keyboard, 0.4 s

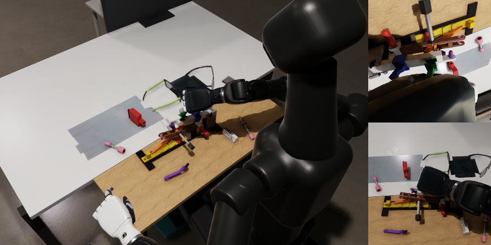R 7 899 877, -38 90 24, -88 -27 -39, 9, tips -30 92 168, -32 128 175, -33 99 117, -52 101 114, -69 103 109. L -191 890 533, -13 48 86, -73 -64 25, 38, tips -8 83 174, -7 140 185, 6 98 122, 25 101 123, 44 103 122. Camera 1054, 0 74 68, 100 0 0

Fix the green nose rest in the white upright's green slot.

R> d1 r1 s3 i4 q1 j1 x9 L> z4
